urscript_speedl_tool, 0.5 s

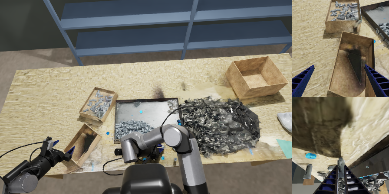R 73 1080 240, 58 80 15, -25 0 97, 13. L -470 972 239, 26 59 76, 95 -2 -31, 103. Camera 1105, -2 88 48, 100 2 0

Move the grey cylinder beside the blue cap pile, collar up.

speedl(in_tool([0.003, 0.001, 0.006, 0.00, 0.00, 0.01]), a=5) # right
rq_move(181) # right
speedl(in_tool([0.000, 0.000, 0.000, 0.00, 0.00, 0.00]), a=5) # left
rq_move(0) # left
